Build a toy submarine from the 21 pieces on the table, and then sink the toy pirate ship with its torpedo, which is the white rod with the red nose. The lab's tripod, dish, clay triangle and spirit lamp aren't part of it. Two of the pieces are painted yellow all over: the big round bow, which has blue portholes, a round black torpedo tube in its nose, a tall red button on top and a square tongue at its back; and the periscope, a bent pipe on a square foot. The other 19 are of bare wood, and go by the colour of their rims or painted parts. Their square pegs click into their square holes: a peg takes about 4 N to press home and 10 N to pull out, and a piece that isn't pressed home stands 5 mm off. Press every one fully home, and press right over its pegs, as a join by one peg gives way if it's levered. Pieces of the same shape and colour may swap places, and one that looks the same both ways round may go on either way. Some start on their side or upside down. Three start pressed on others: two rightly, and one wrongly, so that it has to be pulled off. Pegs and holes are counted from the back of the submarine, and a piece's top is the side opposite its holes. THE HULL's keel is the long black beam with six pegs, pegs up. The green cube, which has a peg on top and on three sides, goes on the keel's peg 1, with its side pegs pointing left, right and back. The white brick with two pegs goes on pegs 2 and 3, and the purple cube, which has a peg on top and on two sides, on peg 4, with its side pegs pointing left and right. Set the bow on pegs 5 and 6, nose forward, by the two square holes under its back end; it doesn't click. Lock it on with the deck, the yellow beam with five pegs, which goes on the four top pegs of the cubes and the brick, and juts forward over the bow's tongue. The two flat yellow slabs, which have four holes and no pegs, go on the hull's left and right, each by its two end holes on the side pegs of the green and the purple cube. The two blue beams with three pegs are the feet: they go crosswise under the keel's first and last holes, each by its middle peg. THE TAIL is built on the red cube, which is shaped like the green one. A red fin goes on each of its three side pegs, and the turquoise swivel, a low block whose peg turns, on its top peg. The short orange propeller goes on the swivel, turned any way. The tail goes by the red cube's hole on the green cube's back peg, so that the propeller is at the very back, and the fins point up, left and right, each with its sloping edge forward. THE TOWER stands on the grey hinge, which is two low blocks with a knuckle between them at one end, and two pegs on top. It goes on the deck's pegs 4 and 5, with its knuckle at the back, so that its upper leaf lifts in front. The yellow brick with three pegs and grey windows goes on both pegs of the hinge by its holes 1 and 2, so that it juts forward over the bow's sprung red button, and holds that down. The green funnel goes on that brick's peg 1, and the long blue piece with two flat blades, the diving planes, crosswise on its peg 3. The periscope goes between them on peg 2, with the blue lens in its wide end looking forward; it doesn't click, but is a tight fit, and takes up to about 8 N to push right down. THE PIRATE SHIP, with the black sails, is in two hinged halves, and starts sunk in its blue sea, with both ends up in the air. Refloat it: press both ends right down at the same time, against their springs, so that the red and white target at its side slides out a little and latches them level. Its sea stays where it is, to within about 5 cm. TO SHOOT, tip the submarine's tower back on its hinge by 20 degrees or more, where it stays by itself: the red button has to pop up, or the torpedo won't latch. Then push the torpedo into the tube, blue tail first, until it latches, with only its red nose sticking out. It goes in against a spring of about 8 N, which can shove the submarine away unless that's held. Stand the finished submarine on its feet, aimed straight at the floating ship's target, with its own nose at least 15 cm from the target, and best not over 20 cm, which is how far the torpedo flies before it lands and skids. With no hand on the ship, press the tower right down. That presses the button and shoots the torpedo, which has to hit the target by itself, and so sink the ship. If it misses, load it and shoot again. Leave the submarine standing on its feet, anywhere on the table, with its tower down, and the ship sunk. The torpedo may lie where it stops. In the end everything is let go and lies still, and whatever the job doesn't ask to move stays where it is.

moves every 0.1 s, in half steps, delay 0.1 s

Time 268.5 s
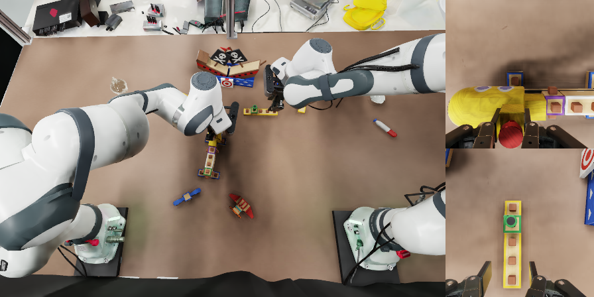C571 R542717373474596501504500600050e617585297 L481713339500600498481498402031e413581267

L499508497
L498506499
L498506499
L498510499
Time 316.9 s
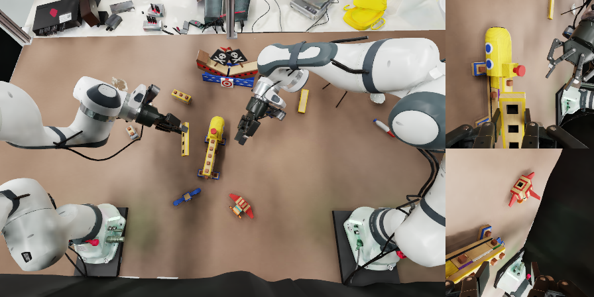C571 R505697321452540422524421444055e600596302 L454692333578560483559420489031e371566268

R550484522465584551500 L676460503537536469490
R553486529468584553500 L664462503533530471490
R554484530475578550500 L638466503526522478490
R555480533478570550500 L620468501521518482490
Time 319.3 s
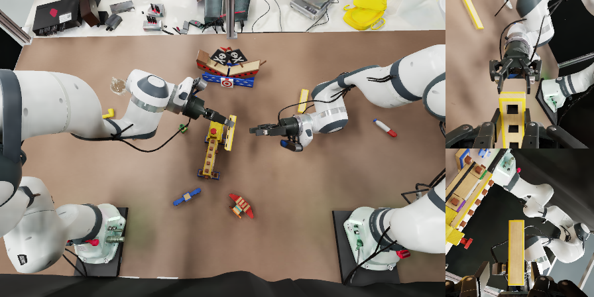C571 R518691330404479479529419450055e622597310 L499682334586545477529419449031e392573275

L496502495
L498502496
L497502498
hold
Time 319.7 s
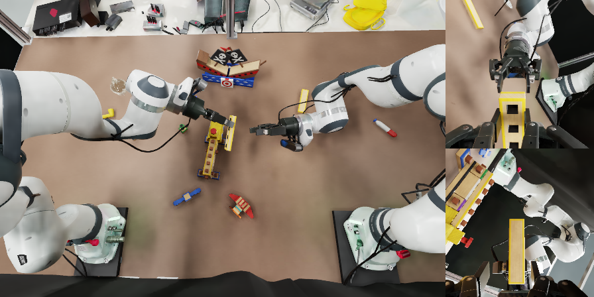C571 R518691330404479479529419449055e622597310 L499682334586545477529419449031e392573275

hold
hold
hold
Re500500500
Re500500500
Re500500500
Re500500500
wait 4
R490496496
R478494493
R469490492501498498500
R465490492499498497500
R463488495
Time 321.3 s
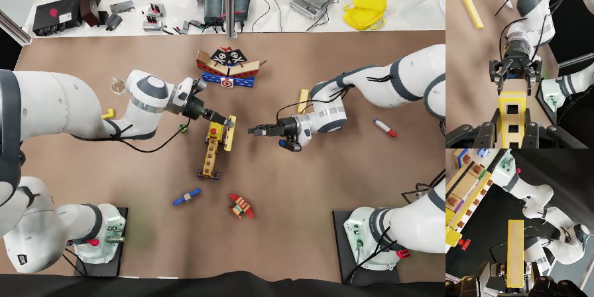C571 R516691329405479478529419449055e622597309 L499682334586545477529419450031e392573275

R463488495498498496500
R461490494
R461490494499498494500
R463488495499498494500
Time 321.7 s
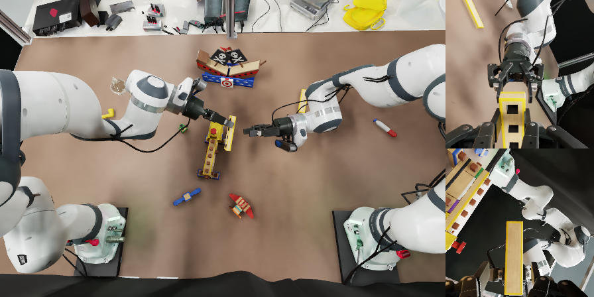C571 R512689328405480476530419449055e620597309 L499682334586545477529419450031e392573275

R464488493499498494500
R467486496499498494500
R467486496499498494500
R470486495497498493500
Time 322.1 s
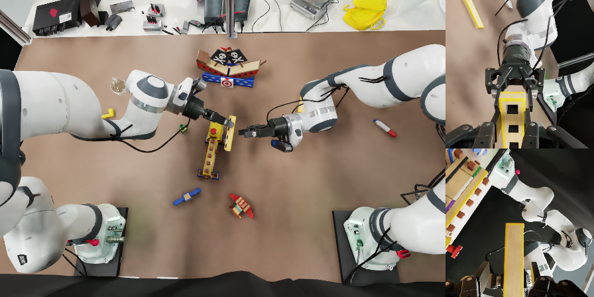C571 R508689327405480475530419449055e619597309 L499682334586545477529419450031e392573275

R472486496496498495500
R473486494
R474486496
R476488497499500494500
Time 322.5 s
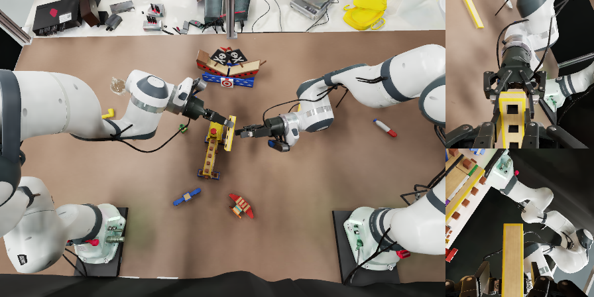C571 R504687326405481474530419450055e617596308 L499682334586545477529419450031e392573275

R476490497
R478488498499498494500
R479488496
R481488497
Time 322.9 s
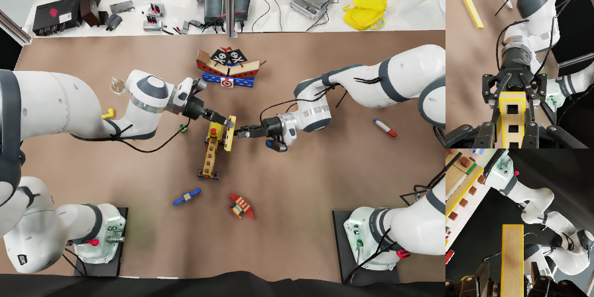C571 R501687326406481473530419450055e616596308 L499682334586545477529419450031e392573275

R483490496
R487490499
R488492500
R490492501
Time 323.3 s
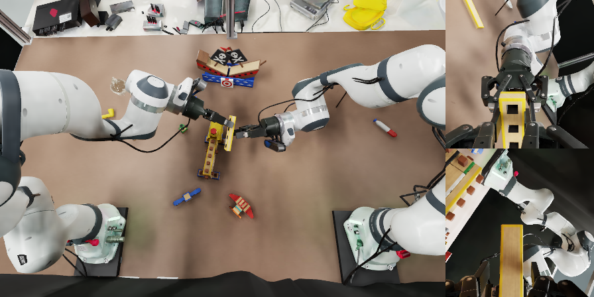C571 R500686325406481472531419450055e615596308 L499682334586545477529419450031e392573275

R491492499
R491492499
R491492499
R494494498499500494460
R498496496500500496460
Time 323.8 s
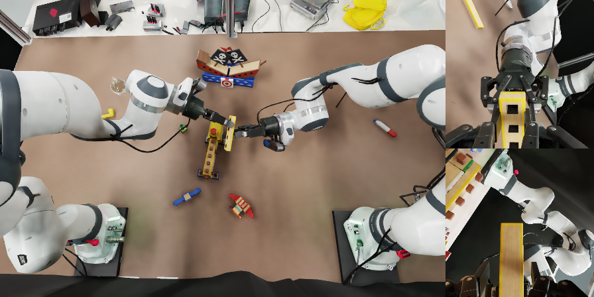C571 R498686326406482473530418451055e615596307 L499682334586545477529419450031e392572275

R504498498499500497460
R506502499501500498461
R508502498500500500469
R507502500500500500469
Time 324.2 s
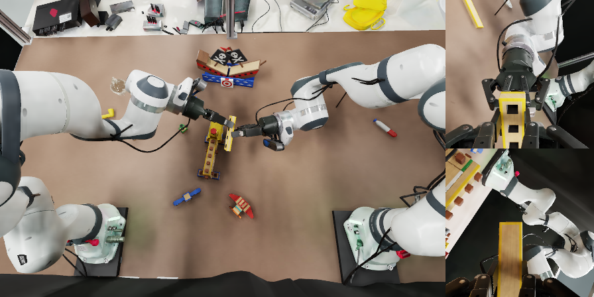C571 R498685325405484472529418451031e614594306 L499682334586545476529419450031e392572275

R506502499500500500469
R506502499
R506502499
R506502499
R506502499
R506502499
R506502499
R506502499
R506502499
R506502499
R506502499
R506502499
R506502499
R506502499 L499502502500500500518
R506502499 L499502502500500500518
R506502499 L499502502500500500518
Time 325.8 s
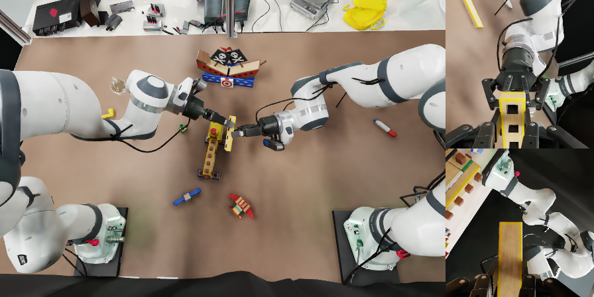C571 R498685325405484472528418451031e614594306 L499682334586545476529419450035e392572275

R504502498 L500502500500500500511
R499496497
R495492497
R495492497
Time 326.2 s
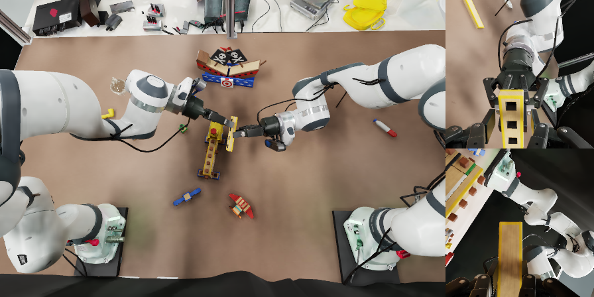C571 R499686326405485473527417451031e614594306 L499682334586545477529419450049e392572275

R495492497
R495494497
R496496500
R499500502
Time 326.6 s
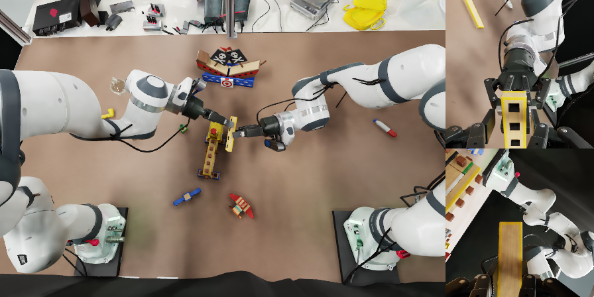C571 R499685325405484472528418451031e614594305 L499682334586545476529419450049e392572275

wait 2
L487492501
L472486506
L449472513
L428458520
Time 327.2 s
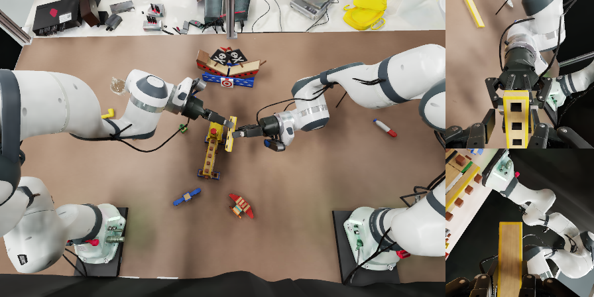C571 R498685325405484472528418450031e614594305 L498682334586546476529419449049e392572275

L421448520
L421444516
L435450508
L450458504
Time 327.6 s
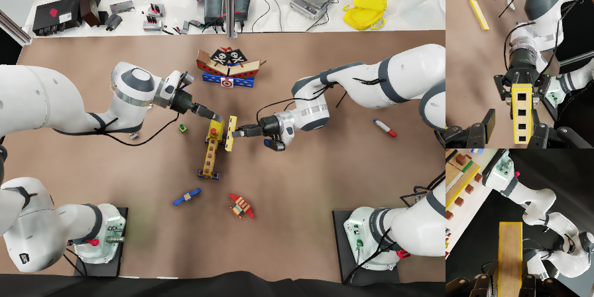C571 R498685325405484472528418450031e614594305 L488678338585546476529419449049e386570274

L468470498
L481480497
L489486495
L492488497
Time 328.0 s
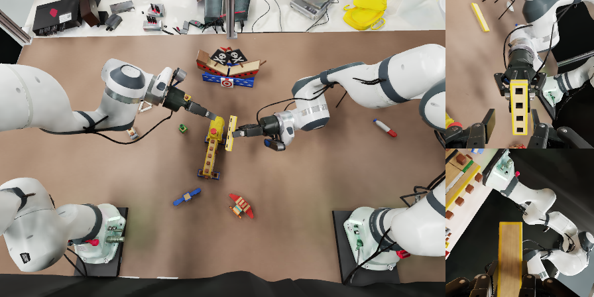C571 R499685325405484473528418450031e614594305 L484675338586546476529419449049e382569273

L492488497
L493488500
L493488500
L496492500
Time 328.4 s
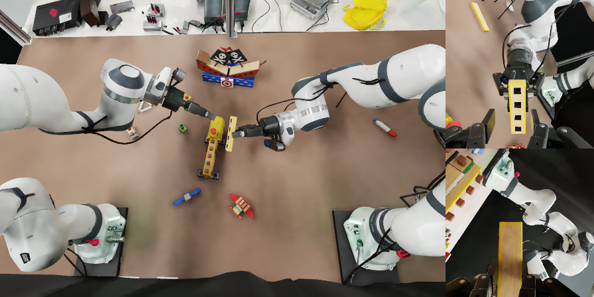C571 R499686325405484472529418451031e614594306 L483674338586545476529419449049e382569272

L497496501
hold
hold
hold
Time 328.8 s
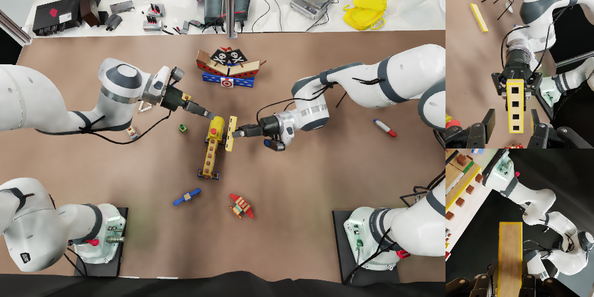C571 R499685325405484472529418450031e614594306 L482673338586545476529418450049e380568272

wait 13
R510494504512502500490 L501510498512504503500
R519488507523502501490 L500516493526508504500
R535478515544502502490 L499526490548518507500
R546470520561502501490 L501532484566524511500
R554464523578502500490 L501534477579534515500
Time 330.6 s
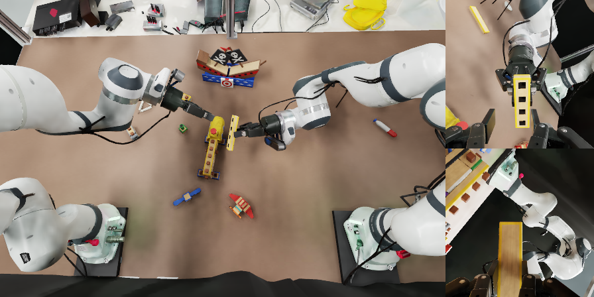C571 R501685326406485471530426440031e615593305 L482676338584549478527426438049e381568271

R557460522591500499490 L497530472587540515500
R557462515595498499490 L495520471589546517500
R555468511598496499490 L489516472588550518500
R551472509600494500490 L487514473586554522500
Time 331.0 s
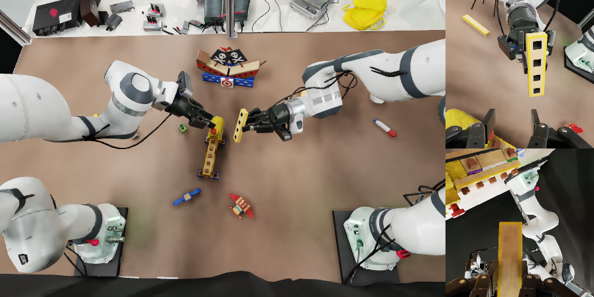C571 R508680331406495466533460415031e618587300 L483682337575565485516460410049e381568269

R550476508599492501490 L487512473583558522500
R548476510598490503490 L488512474580560523500
R547478511597486505490 L489514476579564525500
R548478514598482506490 L489514476575566527500
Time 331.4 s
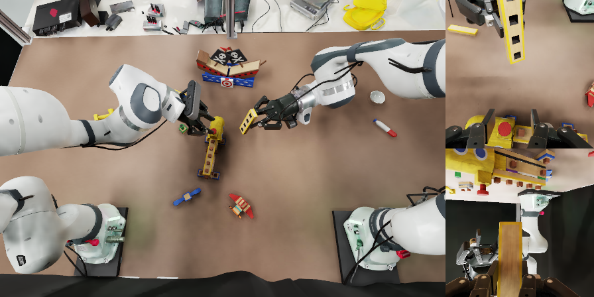C571 R514676333408507462538501408031e619581293 L482686334564577492493495400049e381567266

R547476516597480508490 L489514476572568529500
R548474518596478509490 L489512476568572531500
R545470522593474510490 L490512479562574533500
R546468525591472510490 L491512480558576535500
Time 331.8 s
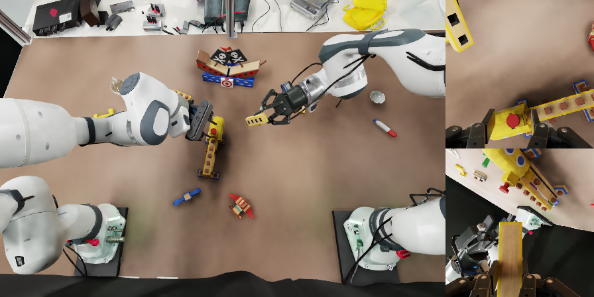C571 R521674335412523458548550428031e621576285 L480690332546589502451527417049e382567264

R547466527590470512490 L494512480554574534500
R544468528581470511490 L497514479548576536500
R542468527575470510490 L500518478546576536500
R539468525563474509490 L501522479539578539500
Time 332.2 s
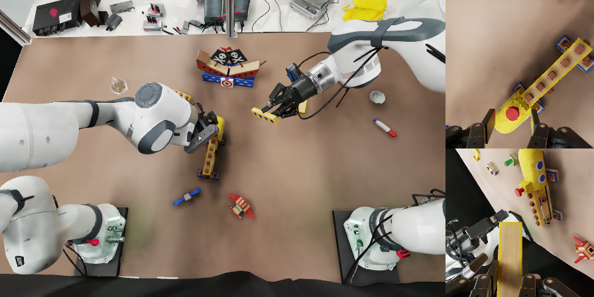C571 R528670337417534456552576460031e622573281 L479693330531595511421532448049e382567264

R535468523554476508490 L502528478532576542500
R530470519541482507490 L506528480526572541500
R527470517532486506490 L515526484522568540500
R517474511521492504490 L520526487516558534500
